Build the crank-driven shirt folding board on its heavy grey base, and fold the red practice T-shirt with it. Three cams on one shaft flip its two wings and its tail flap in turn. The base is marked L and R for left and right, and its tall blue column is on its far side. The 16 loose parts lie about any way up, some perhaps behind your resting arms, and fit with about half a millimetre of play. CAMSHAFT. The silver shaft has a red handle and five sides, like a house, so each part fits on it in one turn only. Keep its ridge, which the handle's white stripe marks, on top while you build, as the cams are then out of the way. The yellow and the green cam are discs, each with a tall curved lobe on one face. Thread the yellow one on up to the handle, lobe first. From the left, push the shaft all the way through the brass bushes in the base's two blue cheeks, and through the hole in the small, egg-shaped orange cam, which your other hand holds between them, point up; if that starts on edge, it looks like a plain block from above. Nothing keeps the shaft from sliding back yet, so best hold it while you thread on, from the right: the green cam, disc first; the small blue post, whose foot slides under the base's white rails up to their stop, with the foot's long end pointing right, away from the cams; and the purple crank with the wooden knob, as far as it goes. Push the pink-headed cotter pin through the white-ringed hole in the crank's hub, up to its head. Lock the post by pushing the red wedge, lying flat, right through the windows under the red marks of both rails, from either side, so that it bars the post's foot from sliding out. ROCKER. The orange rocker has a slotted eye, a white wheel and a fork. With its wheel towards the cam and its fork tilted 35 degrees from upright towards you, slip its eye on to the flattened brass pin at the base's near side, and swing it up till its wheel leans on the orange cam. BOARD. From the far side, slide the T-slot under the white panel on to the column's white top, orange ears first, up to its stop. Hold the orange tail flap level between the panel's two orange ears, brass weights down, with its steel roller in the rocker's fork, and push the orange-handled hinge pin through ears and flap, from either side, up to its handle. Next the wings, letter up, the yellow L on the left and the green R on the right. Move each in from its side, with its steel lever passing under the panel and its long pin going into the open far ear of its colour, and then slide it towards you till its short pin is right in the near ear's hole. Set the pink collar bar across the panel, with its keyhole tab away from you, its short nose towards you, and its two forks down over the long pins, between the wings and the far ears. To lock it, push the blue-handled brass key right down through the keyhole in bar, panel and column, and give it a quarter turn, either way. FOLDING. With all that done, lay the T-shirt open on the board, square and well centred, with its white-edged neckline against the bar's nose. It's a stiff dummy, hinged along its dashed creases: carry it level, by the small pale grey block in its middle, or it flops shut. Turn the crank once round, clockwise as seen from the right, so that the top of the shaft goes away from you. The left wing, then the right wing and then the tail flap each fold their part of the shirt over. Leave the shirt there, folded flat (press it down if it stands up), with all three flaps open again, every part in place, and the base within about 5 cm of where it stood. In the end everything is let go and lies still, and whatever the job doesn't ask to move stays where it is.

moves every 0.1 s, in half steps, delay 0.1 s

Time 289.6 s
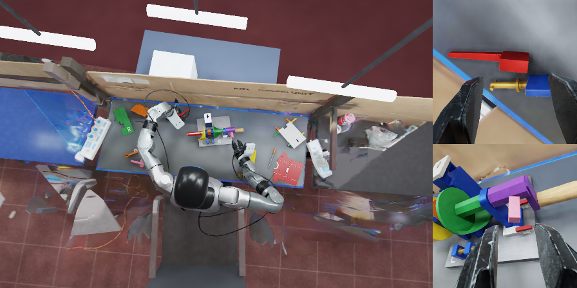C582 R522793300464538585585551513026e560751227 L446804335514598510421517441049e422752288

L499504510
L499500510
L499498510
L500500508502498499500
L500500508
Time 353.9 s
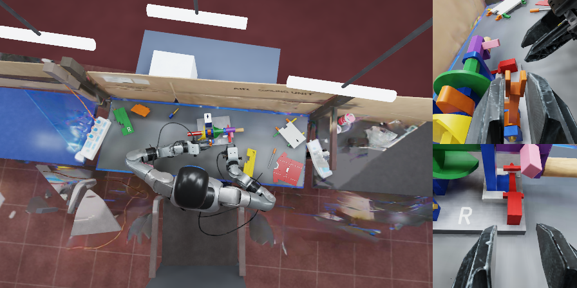C582 R517804295492551586599498511029e555768227 L492790296595526517509526404017e407760272

L502496509482494526500
L508490502483496524500
R527490491501514496500 L505494504482496526500
R556478481502528492500 L503496503482496528500
R546480484502524494500 L506496500487498517500
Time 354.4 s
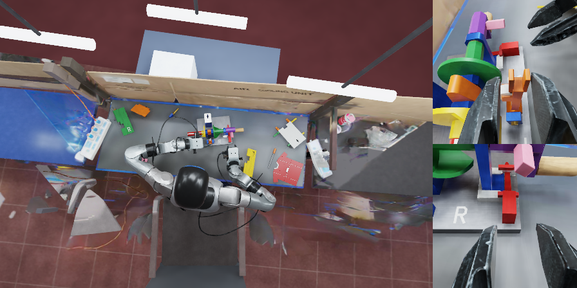C582 R522803294500551586600495504029e555767226 L491790298585549517509517402021e409754277

R548482493504526495500 L506496502487498515500
R559488498502532492500 L507494506488496519500
R577494501500538492500 L507488510487496523500
R581496507502540492500 L505492512484496527500
R586504512502542492500 L503494511484496527500
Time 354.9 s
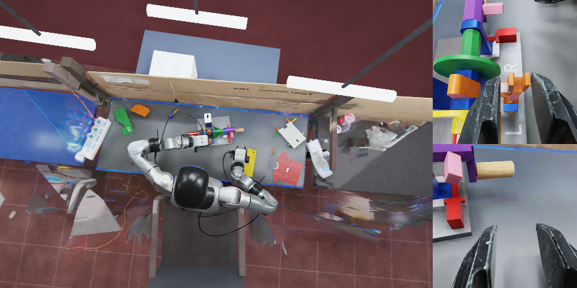C582 R535800294522549585598490480029e556765224 L491790298575565512508509401021e414749283

R587508517502544494500 L503494511484496527500
R587510523502544494500 L501496513483496529500
R588510525501546496500 L502494513483498529500
R590514526501544498500 L503494511484498527500
R588518525500544500500 L505494512482498526500
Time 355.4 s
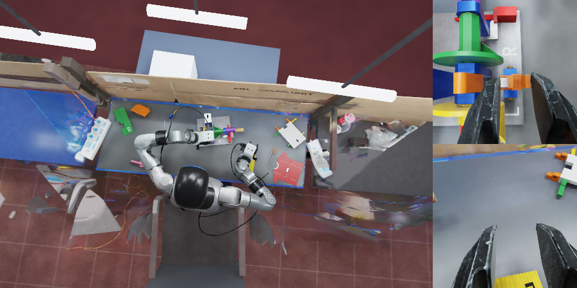C582 R552802299549546574586488451029e554768227 L491790300557582504508500400021e423743289

R564514516500530500500 L505494510487498517500
R560514515499528502500 L504494514488496505500
R560512517499528504500 L504492514487498496500
R558512521501528504500 L510490515487500494500
R541508510499520502500 L512490518495500494500
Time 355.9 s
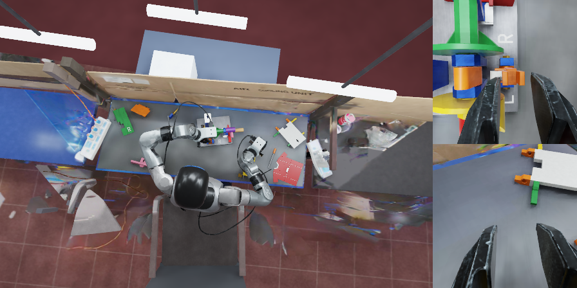C582 R564805304562547563574491433029e553772233 L490791301549587494509488401021e428741291

R536508506499516502500 L513488514497500495500
R533506507501514502500 L513486514498500493500
R535506510501514504500 L513488514498500493500
R531504509501512504500 L513486514498500493500
R524500509501512502500e493510510 L513488512
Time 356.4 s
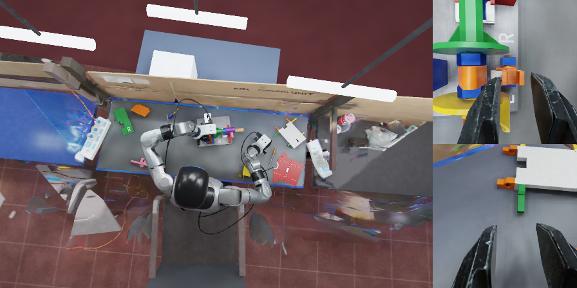C582 R570807305567549556567492427029e552774236 L490791302550586490510483402021e429741291

R521502506501510502500e491510508 L511488512
R521498506502508501500 L511488512501500496500
R523494507502506499500 L511488512
R519496507502506499500 L511488512501500496500
R517498507500506500500 L509488511
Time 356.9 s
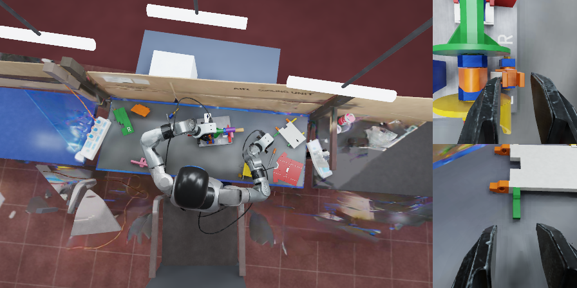C582 R573808306568550553564493424029e551775237 L490791302551585487510480402021e430741291

R515496506500506500500 L509488511
R512496503 L509490511
R508498502 L509490511
R506496502 L509488511
R506496502 L509488511
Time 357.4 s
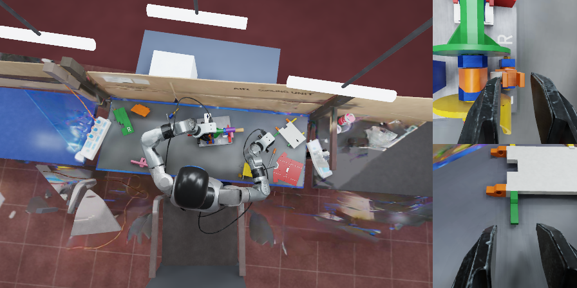C582 R574808307569551551563493422029e551775238 L490791303551585487509480403021e430741291

R505496504 L509488511
R505496504 L509488511
R506496502 L509490511
R504496501 L509490511
R504496501 L509490507
R504496501 L509490505
R503496503 L509490505
R503496503 L509490505
R503496503 L509490505
R503496503 L509490505
R503496503 L509490505
R503496503 L509490505
R504496501 L509490505
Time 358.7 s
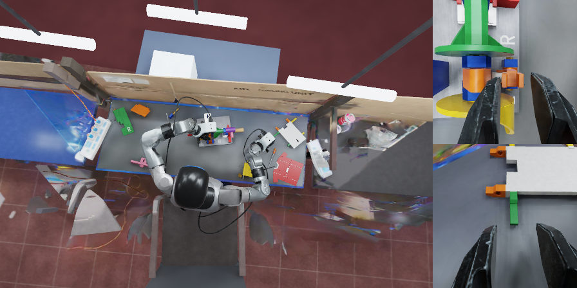C582 R574808307569550551563493422029e551775238 L490790303551585488510481402021e430741292

L507492504
L506494502
L504496501
L504496501
L504496501
L504496501
L504496501
L502496501
R503502503
R507506506
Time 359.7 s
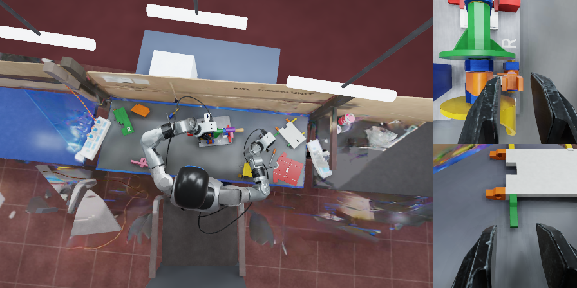C582 R574808307570550551562493422029e551775239 L491790304551585489510481402021e430741292

R509508507
R508508509
R507506510
R507506510
R507506510 L500500500498500499505
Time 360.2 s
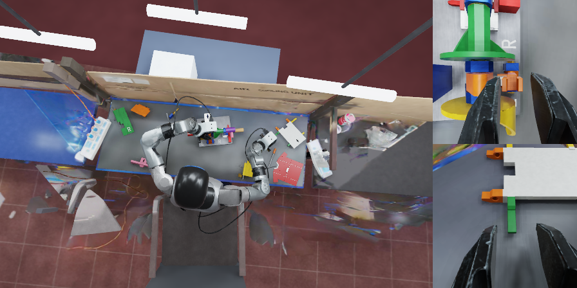C582 R577809308570551551562493422029e550775240 L491789304552585489509481402021e430740292

R507506510 L500502500499498502505
R504504509 L499488502
R498502506 L498476499
R497500503 L499476496
R497498503 L497480495
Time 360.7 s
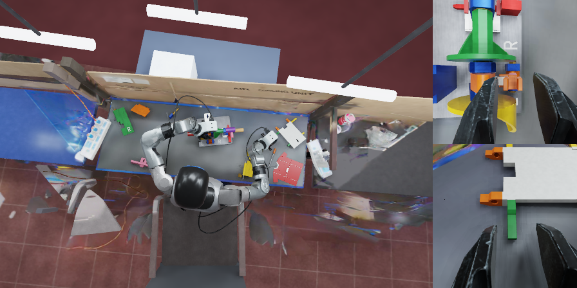C582 R578810309570551550562493422029e550775241 L491786305551585490510483402025e431739291

R497498503 L497482497
R497498503 L499482498
R497498503 L499486498
R497498503 L499488498
R497500503 L499488498
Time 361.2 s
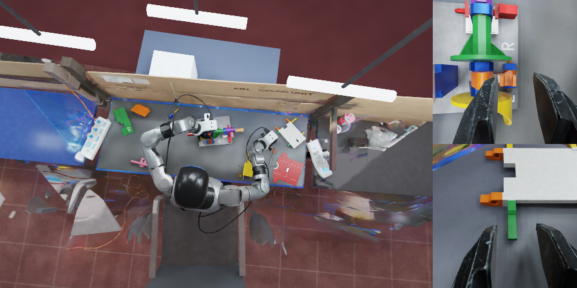C582 R578810309570551551562493422029e550775241 L491783304551585490510483402025e431736291

R497500503 L498488499
R497500503 L498490499
L498492499
L499496498
hold
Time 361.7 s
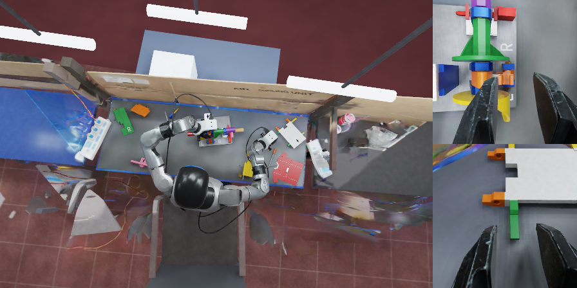C582 R578810309570550551562493422029e550775241 L491780304551585490510483402025e431735291

hold
hold
hold
R507506504502498501500
R514512508
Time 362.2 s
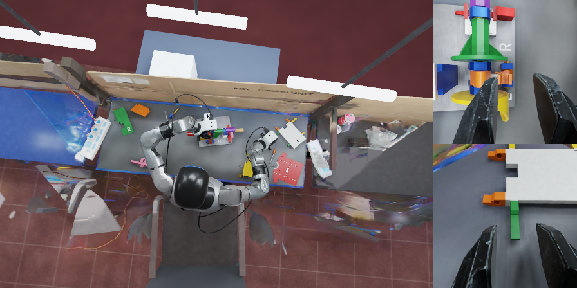C582 R578810310569550552562494422029e550775241 L491780304551585489510482402025e431735291

R516512509
R513510506
R511508505
R509508505
R510508507
